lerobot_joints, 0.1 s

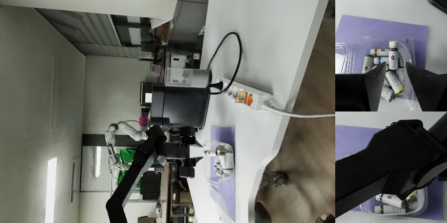R joints -9 134 112 -48 -23 -48, 532 -20 99, 36 34 -87, 67 -74 -1, 36. Camera -33 -501 310, 88 47 -10, -7 -8 -99
{"j1.pos": -9.5, "j2.pos": 134.4, "j3.pos": 111.6, "j4.pos": -47.8, "j5.pos": -23.2, "j6.pos": -47.7, "grip.pos": 42}

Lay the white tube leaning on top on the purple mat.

{"j1.pos": -8.9, "j2.pos": 135.4, "j3.pos": 111.3, "j4.pos": -46.1, "j5.pos": -23.0, "j6.pos": -47.0, "grip.pos": 44}
